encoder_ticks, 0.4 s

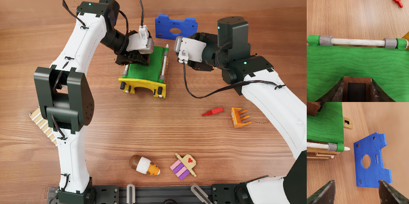R joints 15 94 67 -13 -17 -66, 433 -81 193, 64 50 -59, 75 -22 63, 48. L joints -10 135 119 -76 44 91, 429 57 131, -11 -66 -74, -99 17 0, 26. Camera 50 10 786, 33 3 -94, -1 -100 -4
2224,3117,2810,1900,1851,1299,48,1933,3578,3405,1188,2543,3079,26

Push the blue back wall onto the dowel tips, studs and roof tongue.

2068,3403,3149,1724,1467,1396,47,1933,3578,3405,1188,2543,3079,0
